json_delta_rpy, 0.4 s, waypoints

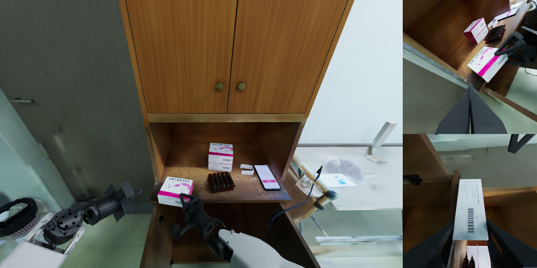R 546 137 32, 74 68 -5, 6 0 100, 52. L 514 284 124, 77 -52 -37, -64 -56 -53, 0. Base. Camera 151 62 582, 86 0 -51, 0 -100 0

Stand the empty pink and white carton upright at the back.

{"right": {"position": {"x": -0.8, "y": 2.3, "z": 10.3}, "rotation": {"roll": 0.3, "pitch": 5.1, "yaw": 0.9}, "grip": 0.55}, "left": {"position": {"x": 0.1, "y": 0.0, "z": 0.1}}, "base": {"forward": -0.3, "left": 0.0, "turn_left": 0.0}}
